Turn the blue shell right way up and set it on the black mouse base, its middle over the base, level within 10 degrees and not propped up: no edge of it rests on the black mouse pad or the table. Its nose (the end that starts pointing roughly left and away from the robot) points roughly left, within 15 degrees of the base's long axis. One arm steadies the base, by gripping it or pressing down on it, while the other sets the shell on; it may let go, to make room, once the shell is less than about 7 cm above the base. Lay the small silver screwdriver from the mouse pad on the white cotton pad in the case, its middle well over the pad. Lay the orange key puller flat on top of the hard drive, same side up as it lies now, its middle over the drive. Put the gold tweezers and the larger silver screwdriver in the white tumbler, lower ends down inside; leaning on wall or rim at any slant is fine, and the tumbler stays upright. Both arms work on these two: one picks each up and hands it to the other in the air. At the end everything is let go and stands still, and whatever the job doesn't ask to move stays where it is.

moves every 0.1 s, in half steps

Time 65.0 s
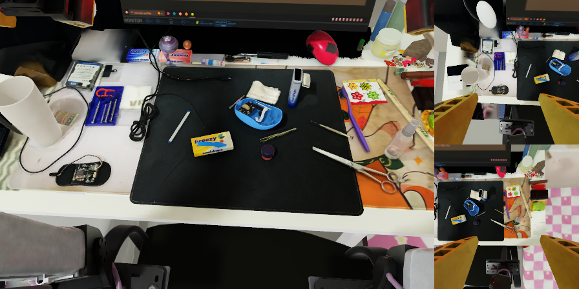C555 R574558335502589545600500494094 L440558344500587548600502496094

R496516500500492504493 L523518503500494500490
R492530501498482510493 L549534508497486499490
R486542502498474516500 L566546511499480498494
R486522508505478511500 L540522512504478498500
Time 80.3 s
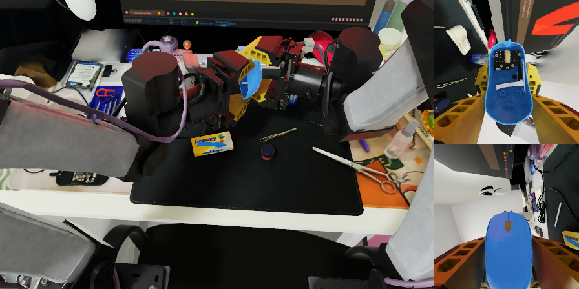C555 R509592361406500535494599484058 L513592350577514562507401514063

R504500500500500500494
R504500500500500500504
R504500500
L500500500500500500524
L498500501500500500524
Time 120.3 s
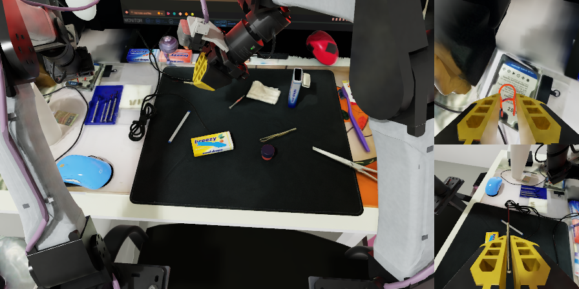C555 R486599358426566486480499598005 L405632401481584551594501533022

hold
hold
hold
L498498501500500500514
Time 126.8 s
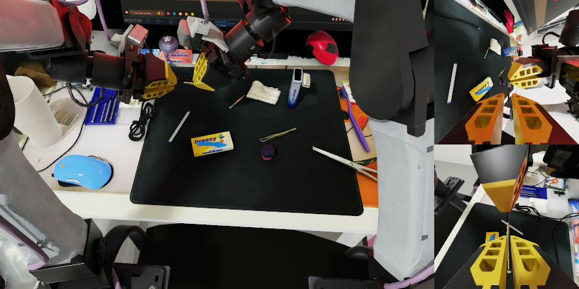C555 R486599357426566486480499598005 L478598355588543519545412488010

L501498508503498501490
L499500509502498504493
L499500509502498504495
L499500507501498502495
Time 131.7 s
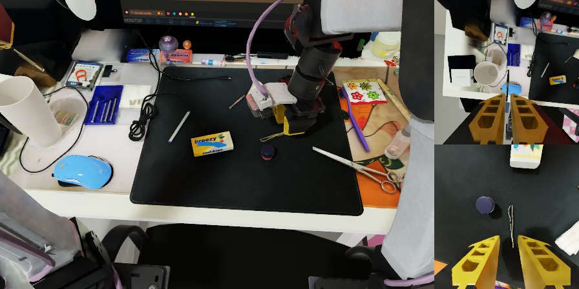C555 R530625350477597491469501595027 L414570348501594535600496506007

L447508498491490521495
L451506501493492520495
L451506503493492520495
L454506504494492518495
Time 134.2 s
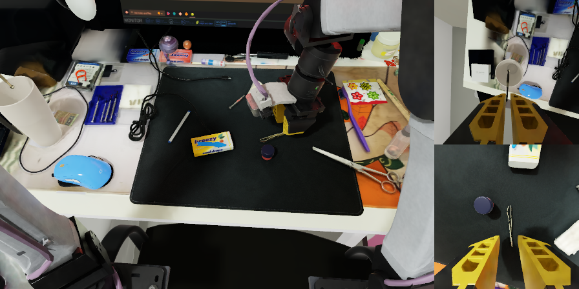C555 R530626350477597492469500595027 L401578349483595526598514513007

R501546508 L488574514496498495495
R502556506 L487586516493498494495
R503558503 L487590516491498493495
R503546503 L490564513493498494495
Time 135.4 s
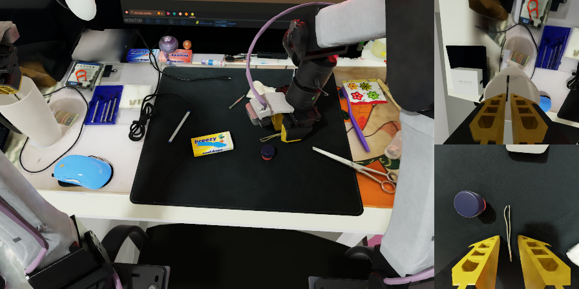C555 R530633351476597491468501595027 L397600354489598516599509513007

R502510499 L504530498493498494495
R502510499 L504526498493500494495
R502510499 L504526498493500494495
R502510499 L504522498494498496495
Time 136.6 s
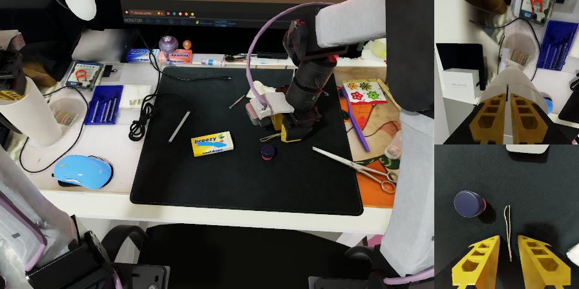C555 R530633351476597491468501595027 L396604354491599513599507513007

R502510499 L505504496
R502510499 L505504496
R502510499 L505504496
R502510499 L505504496
R502510499 L505504496
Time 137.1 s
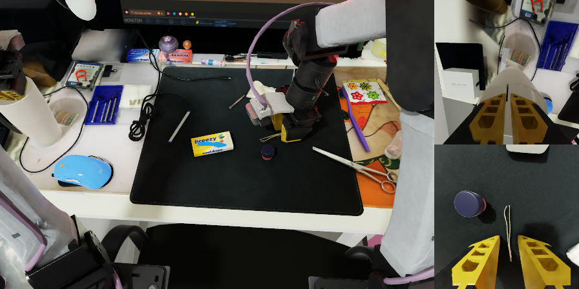C555 R530633351476597491468501595027 L396605354491599513599507514007

R502510499499500498472 L503504497499502498514
R502510499499500498472 L503502497499500498506
R505510491497500497490
R505510491
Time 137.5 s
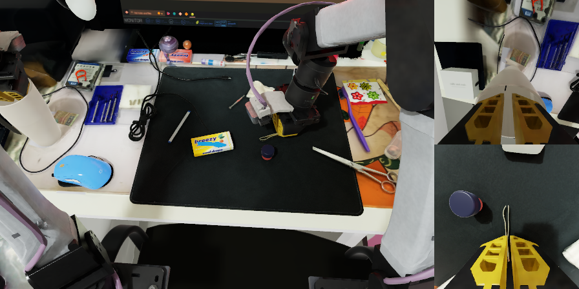C555 R530633352475597492468499595004 L396605354491599512599507514012

R505510491
R505510491
R505474491 L506460493511502506500
R505438491 L511418489523502512500
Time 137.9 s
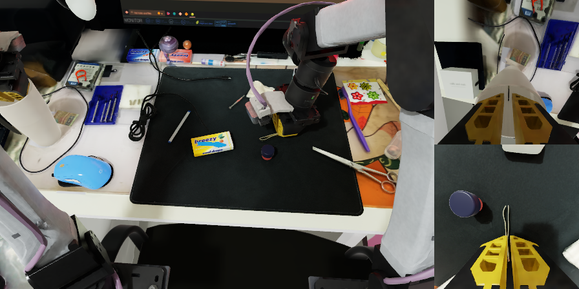C555 R530633351475597492468500595004 L397604353491599513599507514012

R505436491 L538406488526504500500
R504440498 L559402497526506485500
R502452499 L581428501518510466500
R502458499 L592448502514510455500
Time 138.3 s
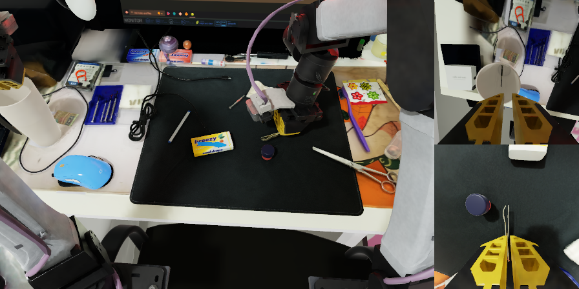C555 R530630350476596488468504595004 L404593351498598521599499512012

R502458504506500500496 L574460506511508465500
R501458508508500499496 L580464505512510460500
R499458509508500499496 L586460507513510458500
R474446511509502507496 L594462508515510453500
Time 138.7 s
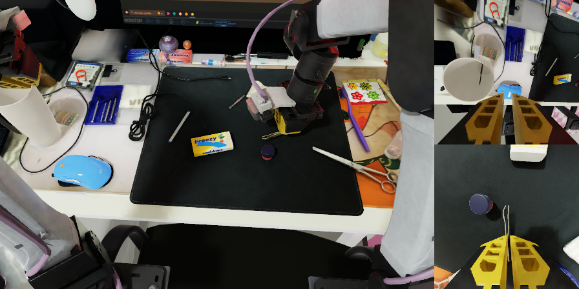C555 R530628350477596488468504595004 L415592350518596522598480509012

R447436509506504515496 L599466508515512453500
R442448507503504516496 L581470507514510461500
R425454501499506522496 L575476503512508462500
R418456496496508526496 L574480501510508463500
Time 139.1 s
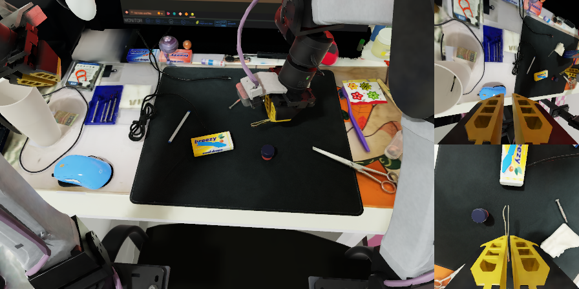C555 R523621352471595491468499595004 L426591351536590523592462505012

R412450496495510528496 L578480500512508462500
R404444499495510530496 L581480501514508461500
R402440500494512533496 L579478502513508460500
R402440500494512533496 L578474504516508461500
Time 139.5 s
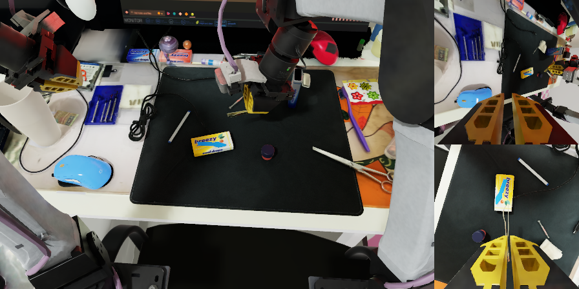C555 R511614353461592492471496596004 L436593350552582522584446502012

R402442500492512534496 L577474507516508461500
R400442501492512534496 L578476504516510461500
R400442501492512534496 L577474507519510462500
R401444503492510534496 L575474508519508462500
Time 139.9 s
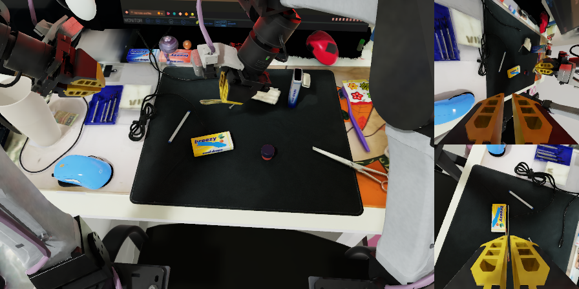C555 R498606353450586492476495597004 L447594349567572520573432500012

R406450503494510531496 L568472508519508464500
R414456508495510530496 L560470509520506465500
R425464508496508526496 L550470511520504470500
R444476511496506521496 L537470510519504477500
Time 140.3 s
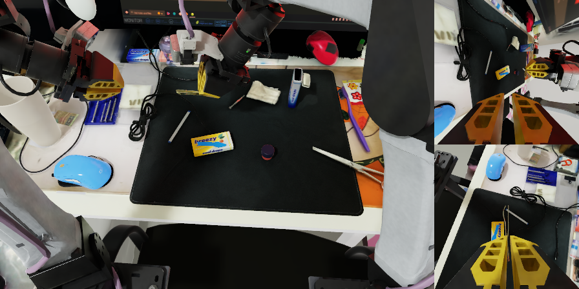C555 R488600352442581492480495598004 L456594349577561519563422497012

R459484511499504518496 L536472509517504478500
R470494511499502513496 L536474509517504478500
R475500508498502512496 L537478506515504479500
R477500507498500510496 L534478508516504480500
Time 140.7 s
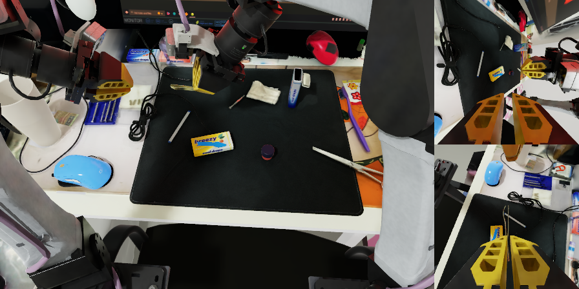C555 R487598353439579493482495598004 L460594349581555519557418494012

R479500507499500509496 L530476509514502481500
R479502507499498509496 L527476508514502481500
R481504506499498509496 L529478507512502482500
R484506504499500507496 L528478505512502482500
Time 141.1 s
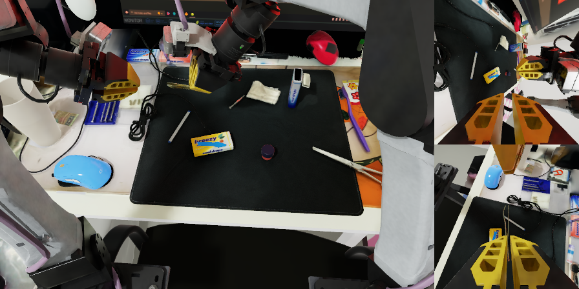C555 R485598353437577493482494598004 L463594349584550519552415492012

R491504504 L522480506511502485500
R496504502 L514478507510500487500
L509478507511500489500
R503504497 L508480508510500492500
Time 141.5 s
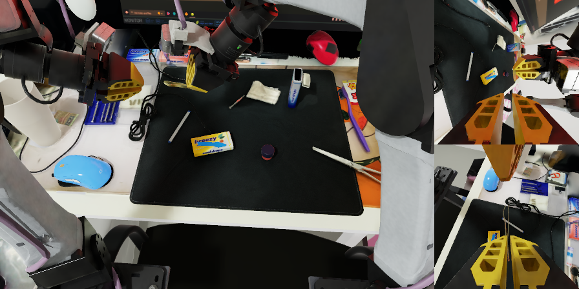C555 R483598354435576493482494598004 L465593349586548519550414492012

R503506497 L508482508510500492500
R503506497 L507482506510500492500
R503506497 L507484506508500494500
R503506497 L506488504507500495500
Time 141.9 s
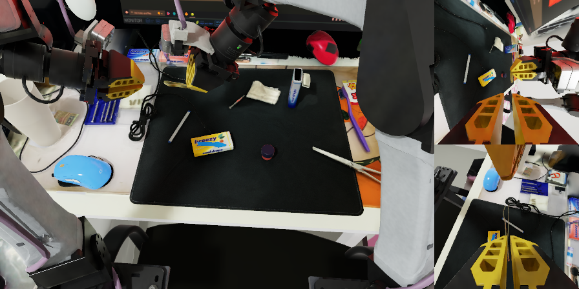C555 R483598354435576493482494598004 L465592350587545520548413490012

R503506497 L503492503
R504504498 L502494499
L499496498
hold
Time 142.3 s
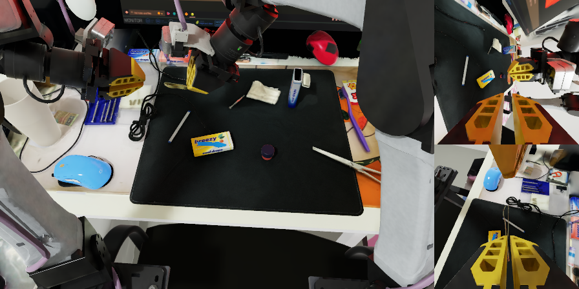C555 R484598354435576493482494598004 L466591350588543521546412488012

hold
L513506501501500502521
L528514504499500503521
L537520506498500501511
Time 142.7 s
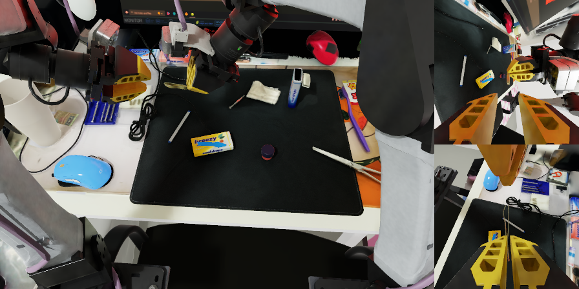C555 R484598354435576493482494598004 L469592349588544520547412487032

L533518512
L524516516
L513510516
L511508515
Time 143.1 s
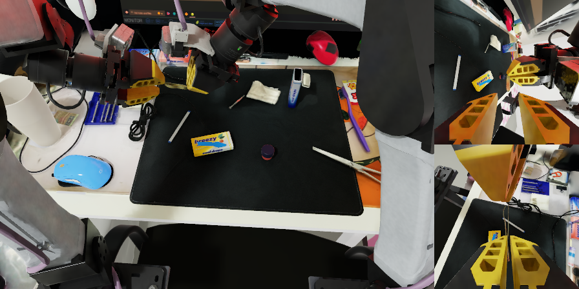C555 R484598354435576493482494598004 L473594350588544519547412487032

L510506513
L514508512
L515508511
L515508511
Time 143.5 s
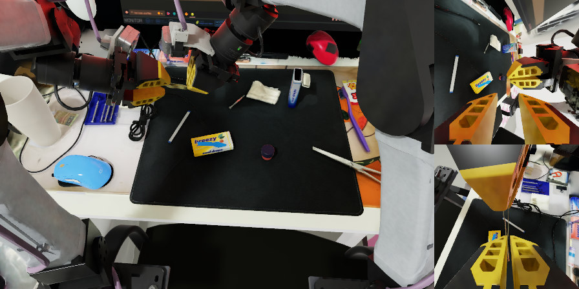C555 R484598354435576493482494598004 L476596350588544519547412488032

L511506511
L506504508
L501502508
L499502507
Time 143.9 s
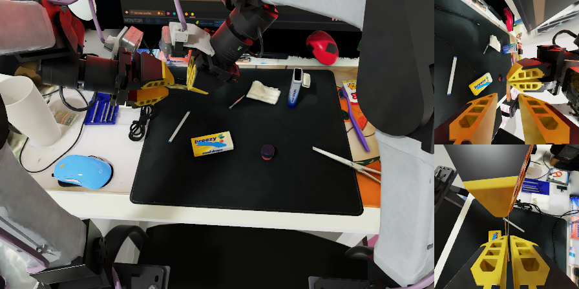C555 R484598354436576493482495598004 L477596351588544520547412488032

L500500506
L500502504
L500502504
hold
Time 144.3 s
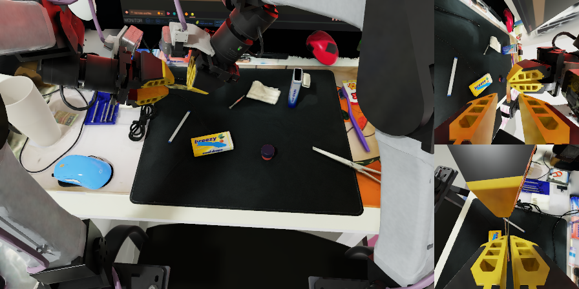C555 R484598353436576493482495598004 L477596351588544520547412488032

hold
L502502504500500500491
L501504508500500500491
L501504508500500500482
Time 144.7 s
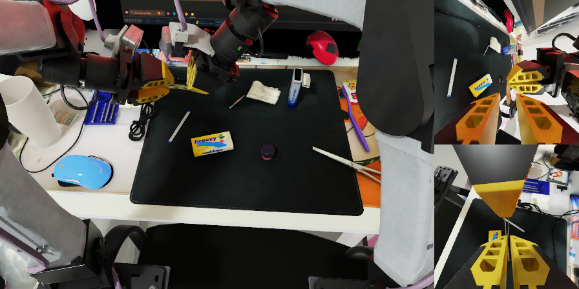C555 R484598353436576493482495598004 L477596352588544521547412488021

L500504506498500501484
L500504504498500501488
L500504504498500501492
L500502504498500501494
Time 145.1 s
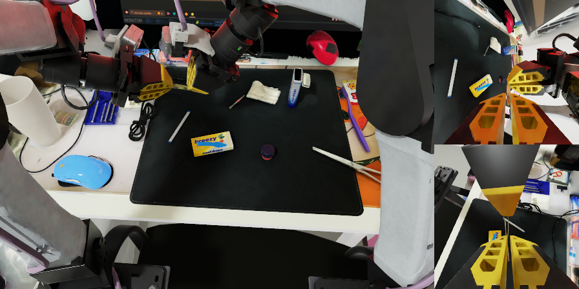C555 R484598354436576493482495598004 L477596352587544521547412488006

L500502504498500501495
L500502504500500500495
L500502504
L500502504
L500502504
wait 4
R497498499500498500518
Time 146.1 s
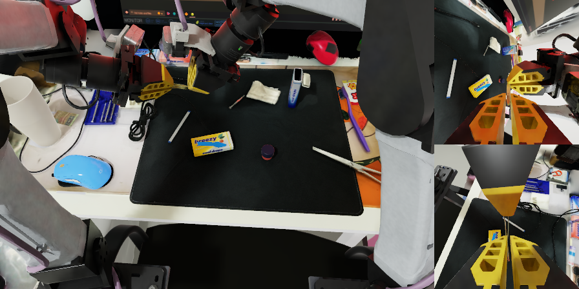C555 R484598354436576493483495598004 L477596352588543520546412489006

R497498499500498500518
R497498499500498500514
hold
R496496502
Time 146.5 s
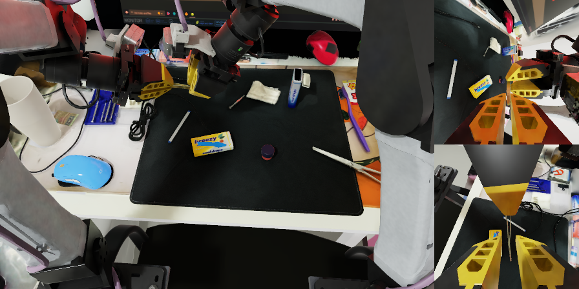C555 R484599353436577492483496598021 L477596353588544521546412488006

R496496502
R517482499502502499500 L474486494500498504495
R537468495499506498500 L448472489501498508495
R550458494499510498500 L435464486502498510495
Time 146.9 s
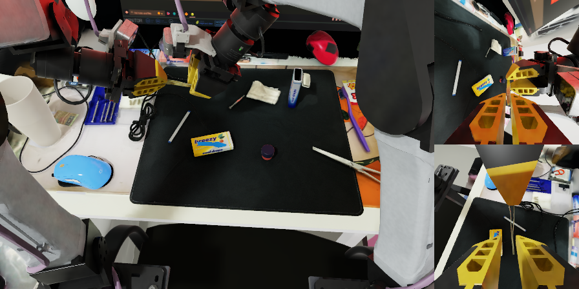C555 R485598354436577492482496598021 L473594353586545522549413488006

R562468483500522496500 L429460482502496521495
R574482464497534493500 L429458482505494533495
R560492462497532493500 L448468481504496529495
R554496473500538494500 L451460475503496533495
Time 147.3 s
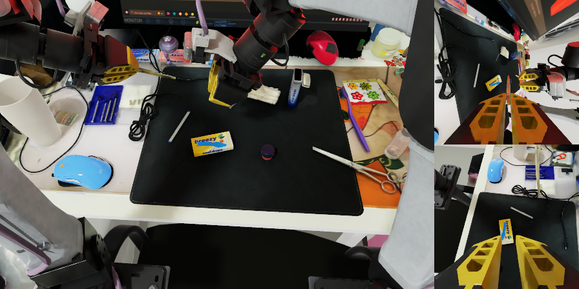C555 R494598347439579495493501600021 L462588354579555528560421487006

R554504484504542494500 L446454475503494538495
R549504488504538494500 L452460479505494533495
R553502491505542496500 L448456479506492534495
R553502493507546495500 L442458475503492538495
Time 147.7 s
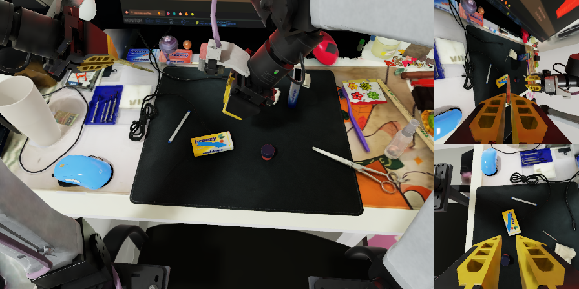C555 R501601342443582503510504599021 L454581354567566533573433488006

R548504491505540496500 L450464480502492532495
R554504488504542494500 L442462481503492538495
R558506489506546493500 L436464477500490541495
R550506490504540494500 L448472479501492532495
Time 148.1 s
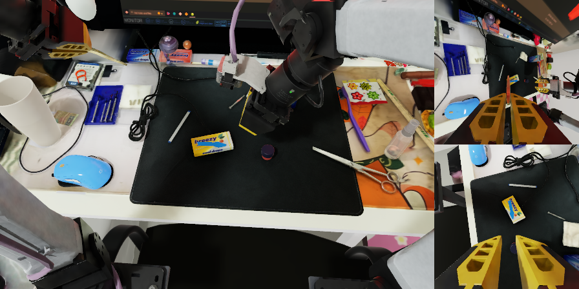C555 R509605337448585510528505596021 L444575354552576538584447491006

R531494502507528497500 L439474478500490535495
R511486517511516500500 L431480475495490539495
R509490516510512502500 L413478478494488548495
R509490511509510501500 L403484480493486551495
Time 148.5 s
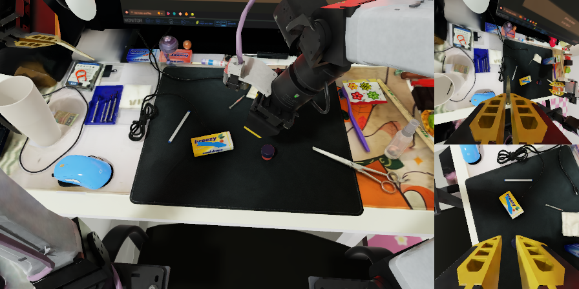C555 R511605337450585514534504594021 L433570352534584542593465496006

R508490510507508501500 L431500479490490537495
R508490508507506501500 L427512481484490535495
R505492507505504502500 L421518481483488537495
R502498504 L431514486487490531495
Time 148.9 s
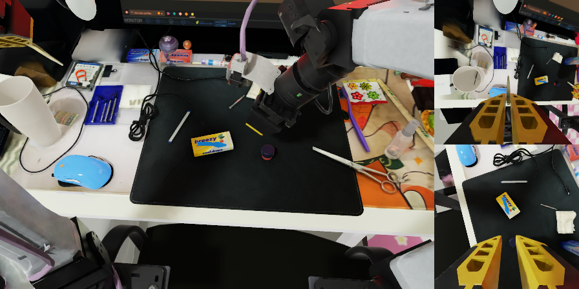C555 R512604338450585518537502593021 L422571351516591538598481503006

L427512485488488533495
L426510490491488534495
L423508493491488534495
L441506494492492527495
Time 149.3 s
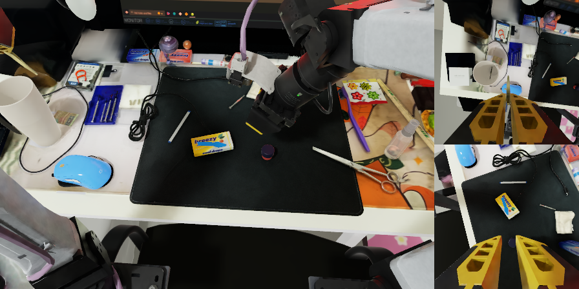C555 R512604338450584519538501593021 L413572349501594534599495509006

L446504497493494525495
L453504496494494522495
L453502496496494521495
L457502496497494519495
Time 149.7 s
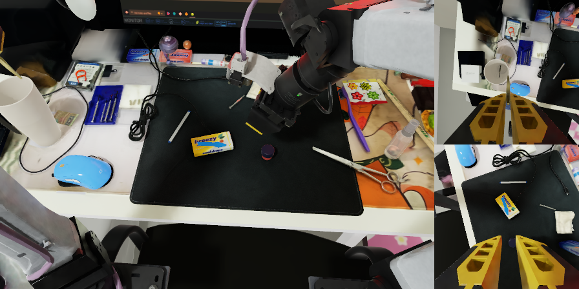C555 R512604338450584519538501593021 L408573348493595531599503512006

L460502497498494516495
L464502498497496514495
L467504499497496514495
L467504499495496515495
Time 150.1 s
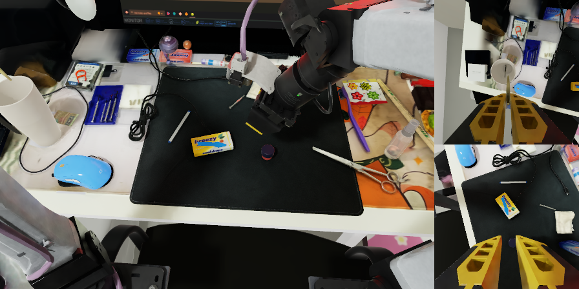C555 R512604338450584519538501593021 L404573348487595529599509514006

L471502499497496512495
L478502499498498510495
L482500499499498507495
L484498498500498506495
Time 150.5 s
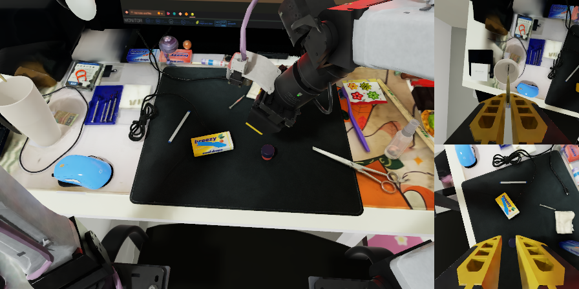C555 R512604338450584519538501593021 L402574348485595528598512515006

L487498499
L487498499
L489500500
L493500499
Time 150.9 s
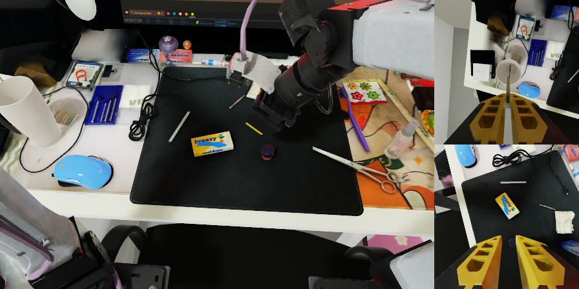C555 R512604338450584519538501593021 L401573348483594528598513515006

hold
hold
hold
hold
L498530505497500497495
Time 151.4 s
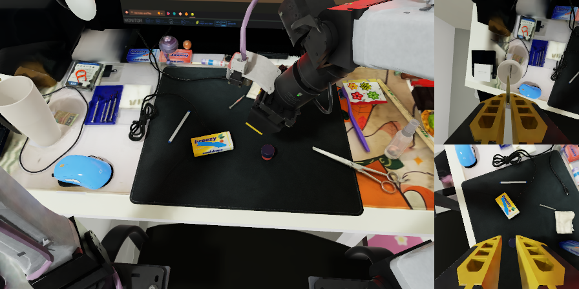C555 R512604338450584519538501593021 L400573348482594528598514515006

L491558510491500495495
L488582514488500492495
L484592520488500492495
L483590522488500492495
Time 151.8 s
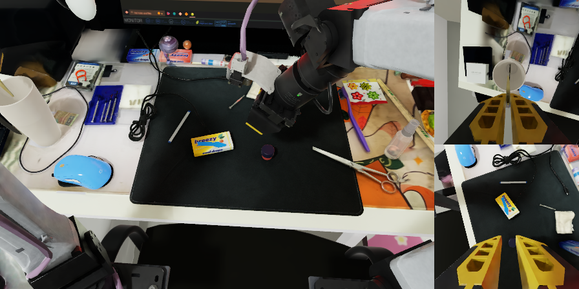C555 R512604338450584519538501593021 L399585350486597522598511514006

L485584521491500493495
L489556515494498496495
L492550512494498496495
L493544509494500496495
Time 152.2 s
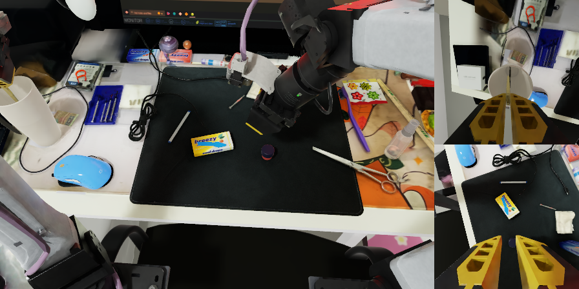C555 R512604338450584519538502593021 L397594352488597519599510514006

L495550509493500494495
L499544503493500494495
L500536500493500494495
L500530500494500496495
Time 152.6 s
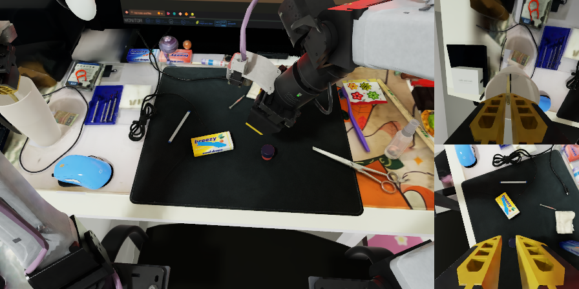C555 R512604338450584519538502593021 L396599353489598517599509514006

L500530500494500496495
L502534499491500495495
L504532498491500495495
L504532498491500495495
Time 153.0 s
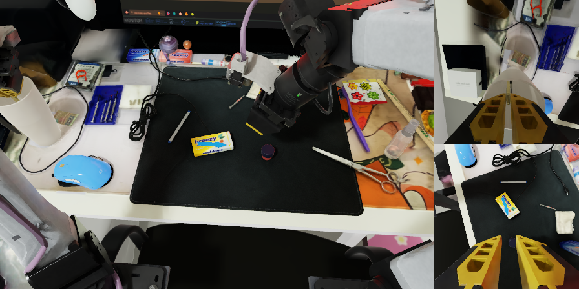C555 R512604338450584519538502593021 L396602354490598515599508514006

L504530498493500494495
L505524496493500494495
L507520495494500496495
L506516493494500496495
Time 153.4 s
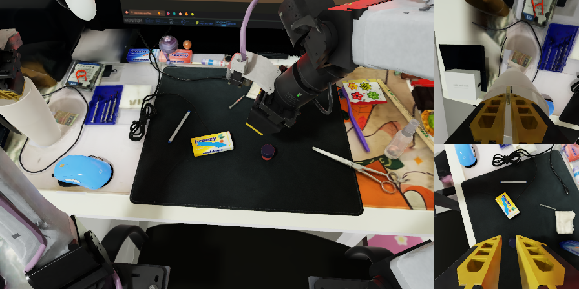C555 R512604338450584519538502593021 L395604355491598514599507514006

L506514493494500496495
L506514493496500495495
L506514493496500495495
L506514493496500495495
L504510494
L503506497
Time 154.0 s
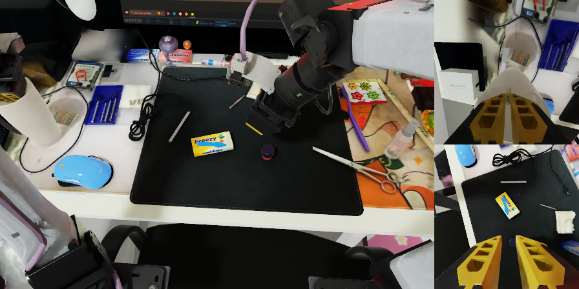C555 R512604338450584519538502593021 L396606354492599513599507514006

L503500497
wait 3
L501498497500500500514
L502498499500500500506
hold
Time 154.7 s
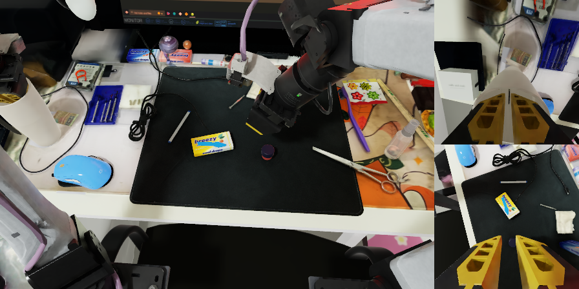C555 R512604338450584519538502593021 L396606354492599512599506514008

hold
hold
L507458495507500506500
L514418492515500511500
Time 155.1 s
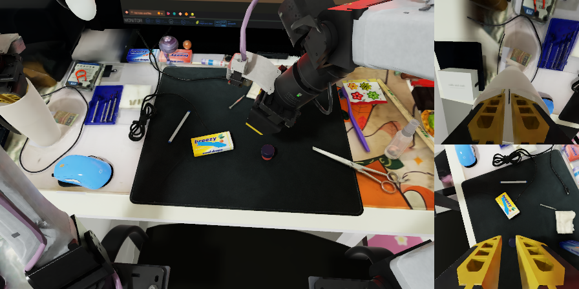C555 R512604338450584519538502593021 L396605354492599512599506514009

L540410498515506511500
L565414510515514509500
L574442516509516505500
L583464521504518500500
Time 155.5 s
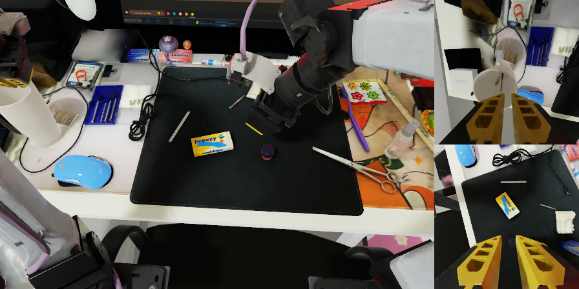C555 R512604338450584519538502593021 L405595354490598518599509507011

L580470520503516501500
L585468521504516500500
L589470521505516502500
L587474522505516502500
